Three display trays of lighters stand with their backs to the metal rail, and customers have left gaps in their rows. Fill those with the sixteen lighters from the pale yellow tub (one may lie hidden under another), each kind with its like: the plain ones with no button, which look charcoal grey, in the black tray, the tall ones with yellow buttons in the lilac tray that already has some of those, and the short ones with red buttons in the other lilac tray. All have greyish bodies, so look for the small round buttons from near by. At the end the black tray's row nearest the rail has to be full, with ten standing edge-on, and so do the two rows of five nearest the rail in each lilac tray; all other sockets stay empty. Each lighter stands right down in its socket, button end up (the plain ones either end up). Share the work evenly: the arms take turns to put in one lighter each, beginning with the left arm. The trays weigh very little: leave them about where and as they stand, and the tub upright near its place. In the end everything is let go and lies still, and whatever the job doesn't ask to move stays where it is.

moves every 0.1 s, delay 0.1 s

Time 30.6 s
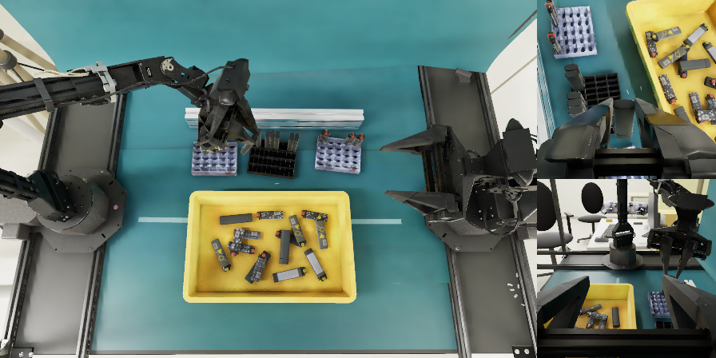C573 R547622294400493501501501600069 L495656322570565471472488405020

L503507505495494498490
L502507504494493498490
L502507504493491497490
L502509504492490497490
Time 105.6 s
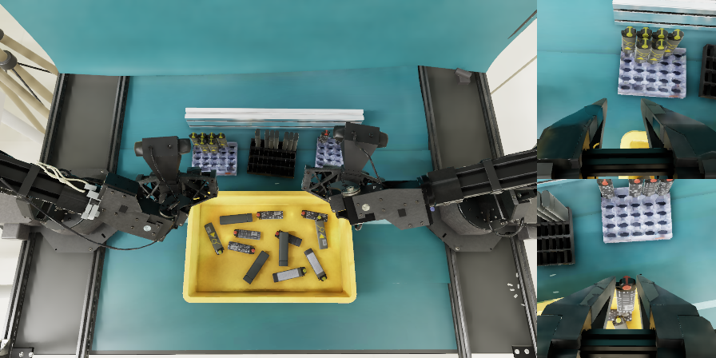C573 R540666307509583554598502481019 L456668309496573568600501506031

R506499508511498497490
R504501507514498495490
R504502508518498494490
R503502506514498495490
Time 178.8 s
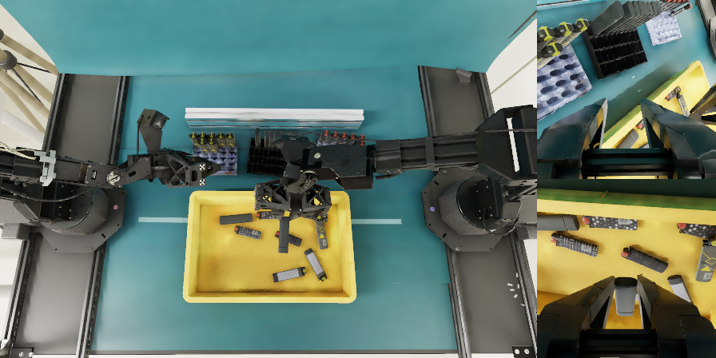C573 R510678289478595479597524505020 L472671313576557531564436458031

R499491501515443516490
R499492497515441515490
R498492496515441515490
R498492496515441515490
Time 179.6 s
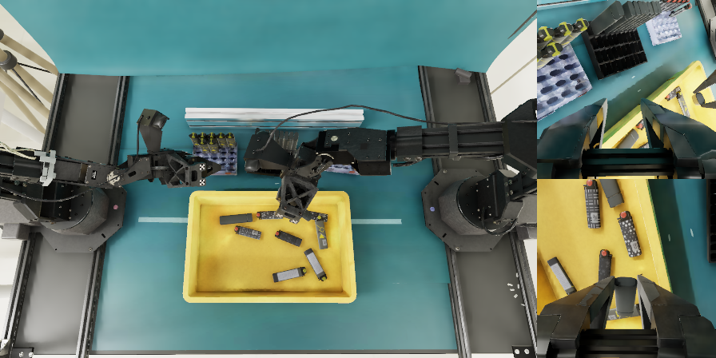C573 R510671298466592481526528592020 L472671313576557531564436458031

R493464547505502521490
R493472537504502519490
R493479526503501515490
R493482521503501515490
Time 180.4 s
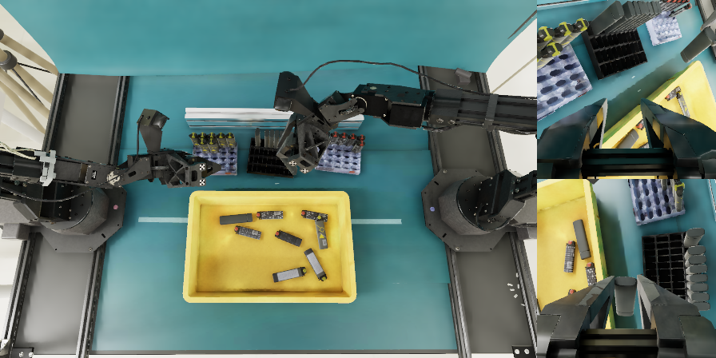C573 R507661318438577488517528594020 L472671313576557531564436458031

R495492508502501512490
R495493508502501513490
R496493507501502509490
R496493506501502510490
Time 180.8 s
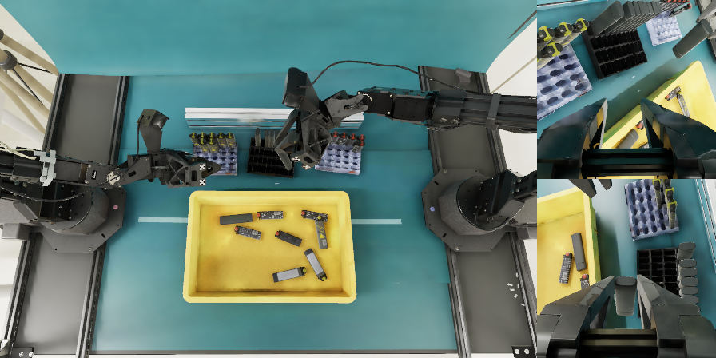C573 R506661320430570489513527595020 L472671313576557531564436458031

R496495504502501512490
R497496504502502512490
R497495503501503512490
R498493502500503508490
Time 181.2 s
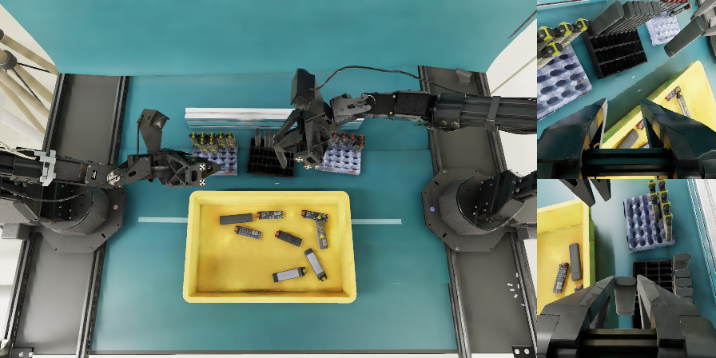C573 R505662321421561492509525597020 L472671313576557531564436458031

R499493501498503504490
R499492501499502503490
R499493501
R499493501
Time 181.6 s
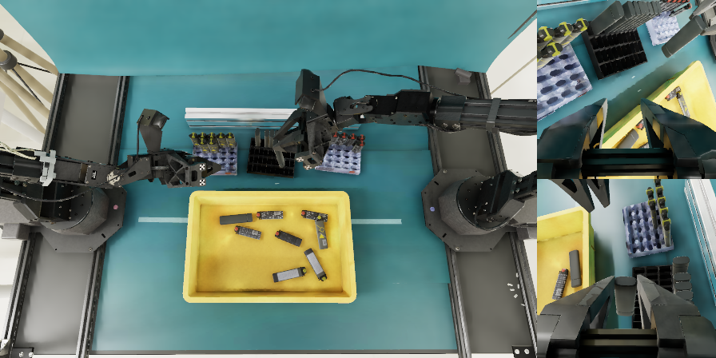C573 R504662322419558493510526596020 L472671313576557531564436458031

R499493501
R499495501
R499496500
R499497500
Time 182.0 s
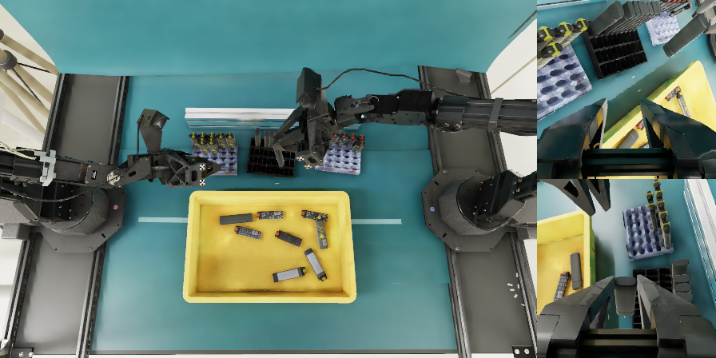C573 R504660322418557493510526596020 L472671313576557531564436458031

hold
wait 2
R492500507505498502490
R484500514509497505490
R481502516511499506490
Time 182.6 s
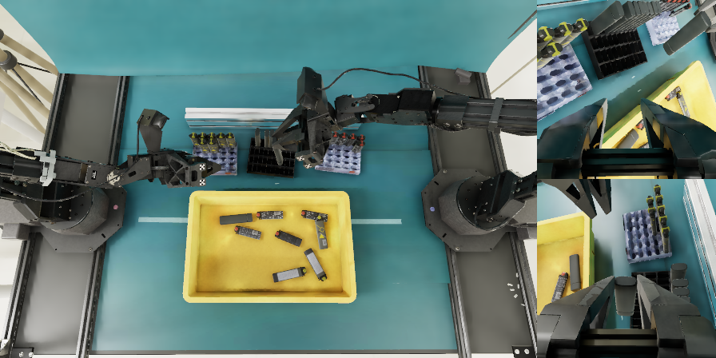C573 R502659323417555494506520598020 L472671313576557531564436458031

R482504513509502506490
R483504509509503505490
R483504506508502505490
R483506502507501504490
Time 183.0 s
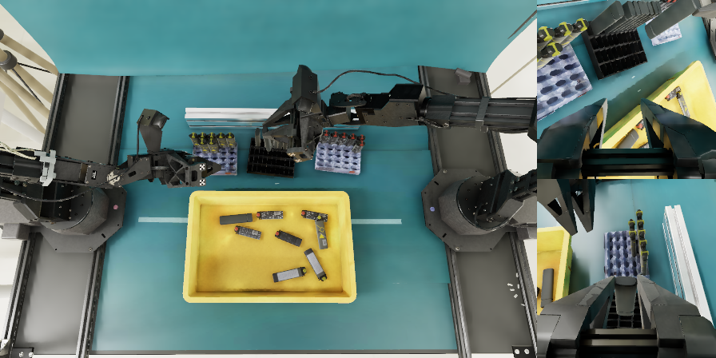C573 R498659328413549504507505600020 L472671313576557531564436458031

R484507500505501504490
R485507499504501504490
R486506499503500503490
R488505499502500503490
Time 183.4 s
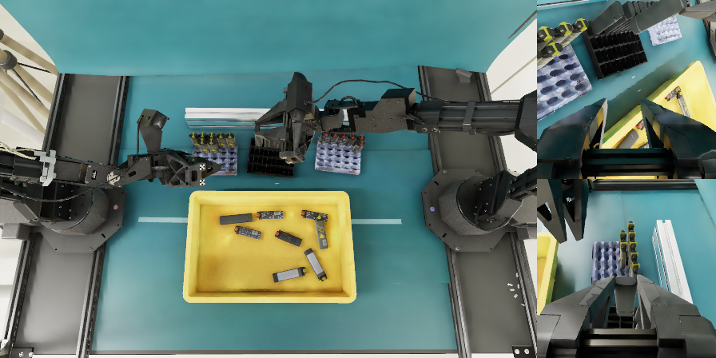C573 R494660329411545508508498600020 L472671313576557531564436458031

R488505499503500503490
R488505498503500503490
R487505497503499503490
R490504496
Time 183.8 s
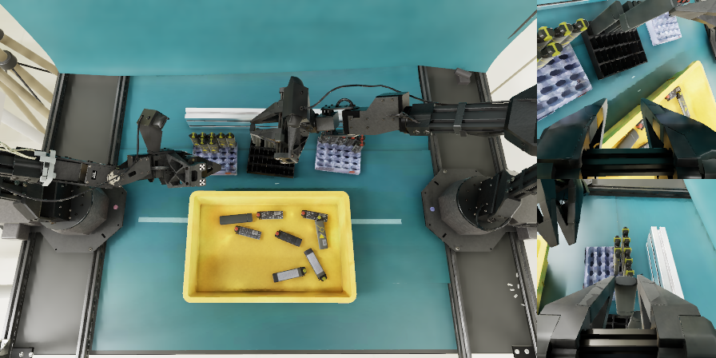C573 R492661331410541511508492599020 L472671313576557531564436458031

R493503495
R494502496
R494502496
R495503495
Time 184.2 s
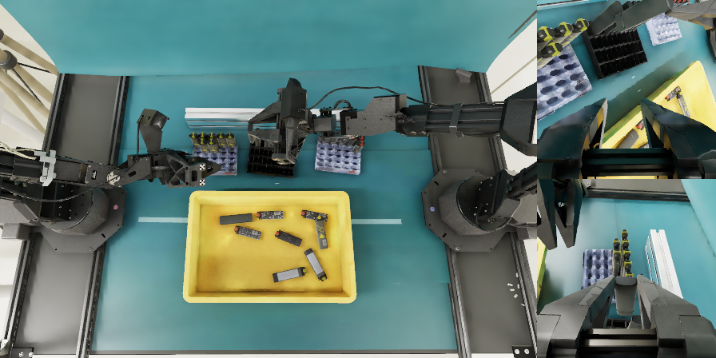C573 R491662331409540512509491599020 L472671313576557531564436458031

R495502495
R496501495
R498501498
hold
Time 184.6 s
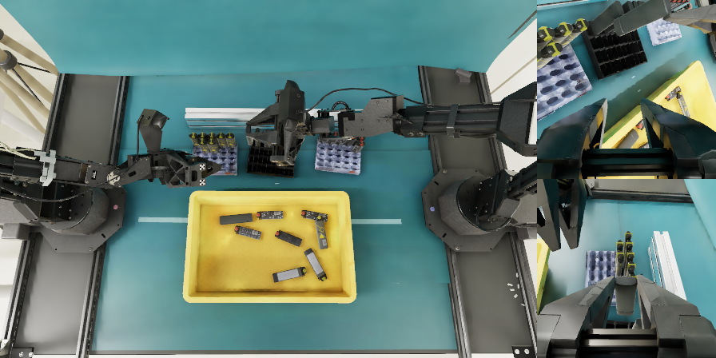C573 R490662330409540510507491599020 L472671313576557531564436458031

hold
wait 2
R500502503501501499490
R500503506504502499490
R501504510506502498490
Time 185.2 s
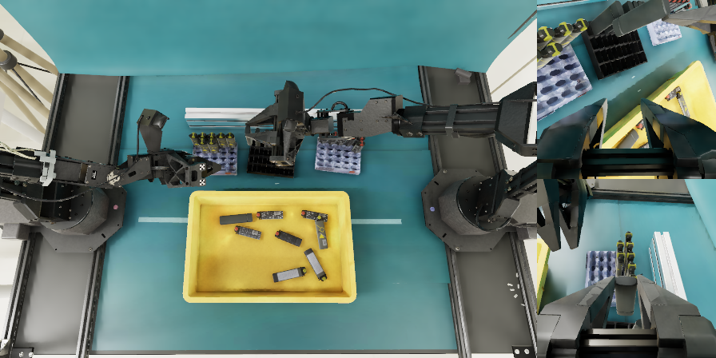C573 R489662330409540511507490599020 L472671313576557531564436458031

R502505512505501499490
R502508512503501499490
R502509513
R503516513
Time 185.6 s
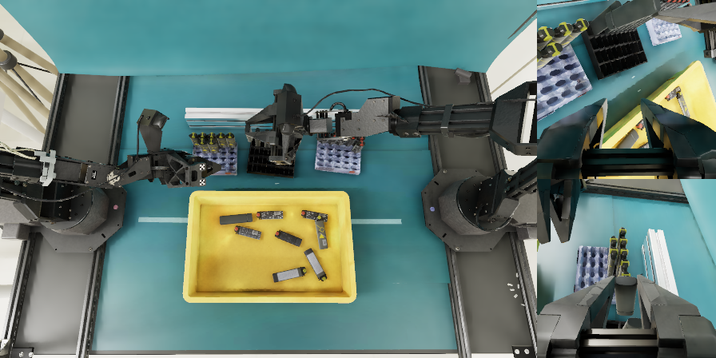C573 R489665332410541513507485599020 L472671313576557531564436458031

R504518511
R503514508
R505515505
R506516504
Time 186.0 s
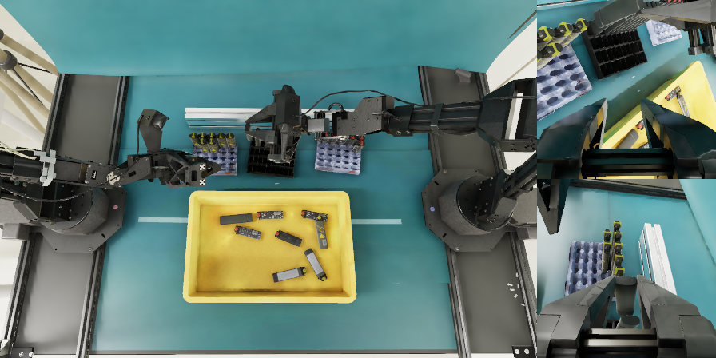C573 R489669334409540513508484598020 L472671313576557531564436458031

R506516504
R506515504
R507514504
R507514504
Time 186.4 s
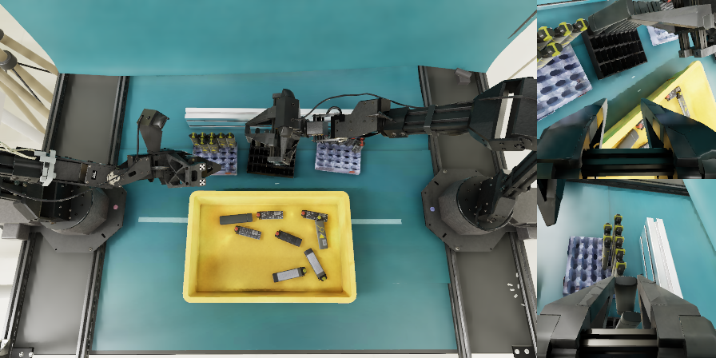C573 R489673334409540513507484599020 L472671313576557531564436458031

R507514503
R506512503
R506509504
R506506503
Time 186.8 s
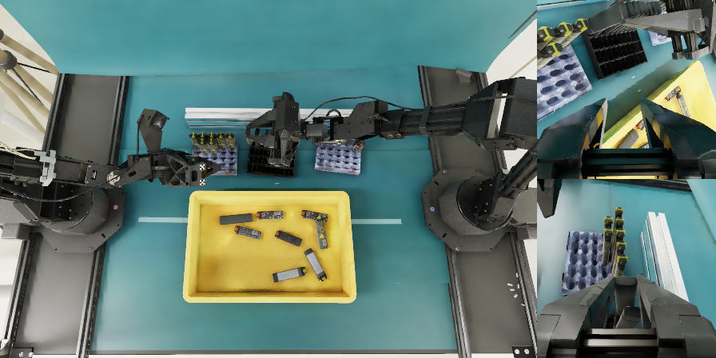C573 R489675334409540513508485599020 L472671313576557531564436458031

R506505503
R506504503
R506504503
R506504503
R505503503
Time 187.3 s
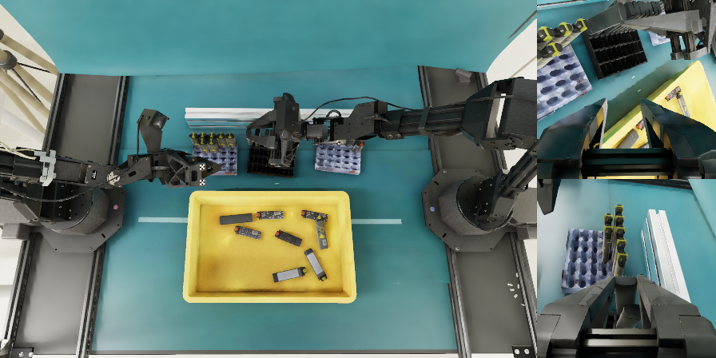C573 R490676335410540513508485599020 L472671313576557531564436458031

R503502503
hold
hold
hold
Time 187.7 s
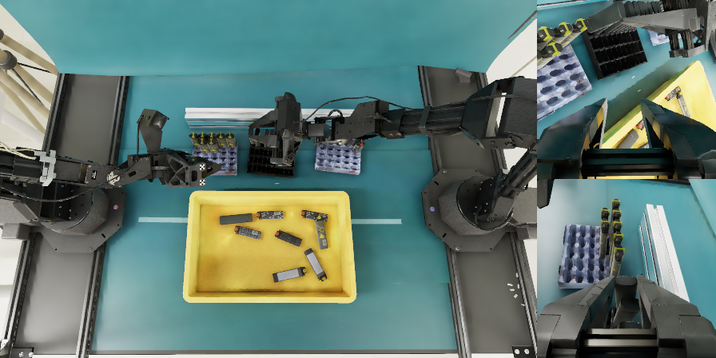C573 R490677335410541514508485598020 L472671313576557531564436458031

hold
R500501500
R500503500501499500490
R500504500
R500506500
R500505499
R500503498
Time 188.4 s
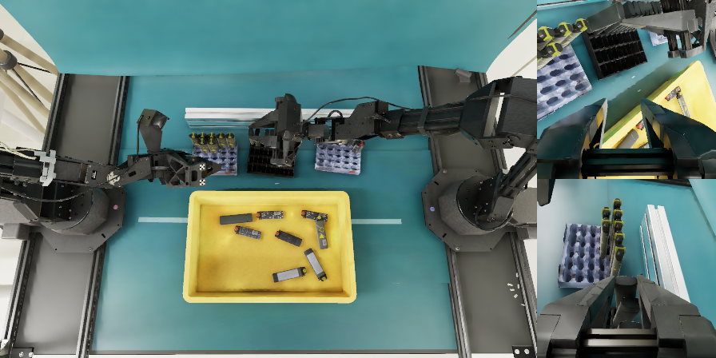C573 R490678335409540514507484598020 L472671313576557531564436458031

R500503497 L503498497497503501500
R499502495 L505497494493506502500
R499502496498500500490 L512497486490511503500
R499501496497500500490 L518497477488515504500
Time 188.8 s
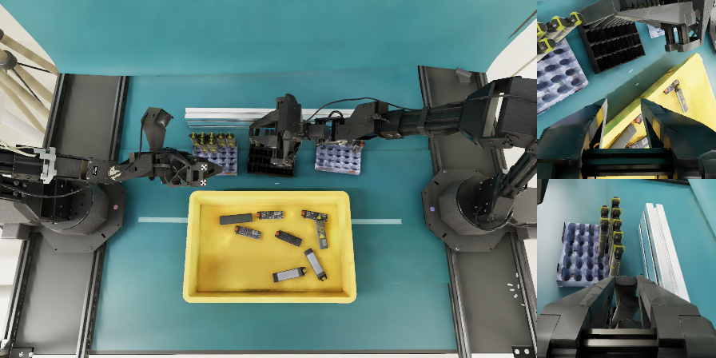C573 R491678335410540514508484598020 L474671311577560524563435458031

R499501498495500501490 L523500470489518505500
R500501500493499501490 L525502467490519506500
R500502501493499500490 L525504465491519508500
R500502504495500500490 L525505466491519508500
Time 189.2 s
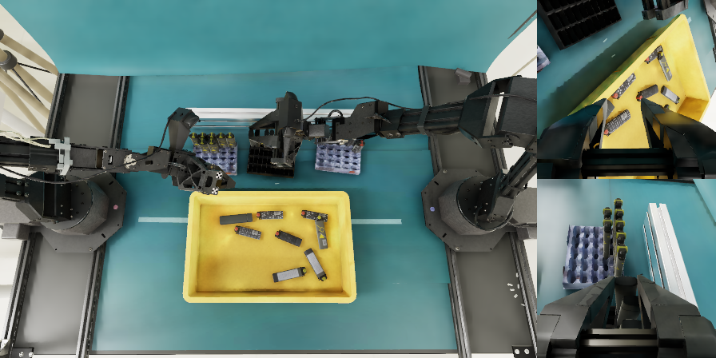C573 R491678335409540511508490599020 L482671302575566499558433454031

R498500502 L517503476494513505500
R497500503497500501490 L517504475495513505500
R497500505495500501490 L521504470495516506500
R497499505496500501490 L517503473495513505500
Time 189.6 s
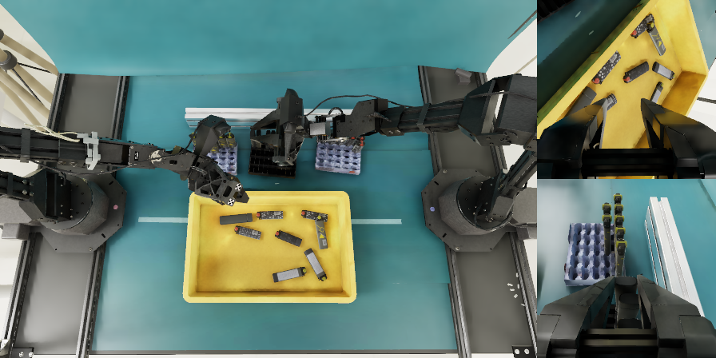C573 R491679335409541509508495600020 L489673294568571482555433450031

R497498506497500501490 L517503471495514506500
R497497506496500502490 L520504468495516507500
R497497506497500502490 L516502473496513505500
R497497505 L517502471497514506500
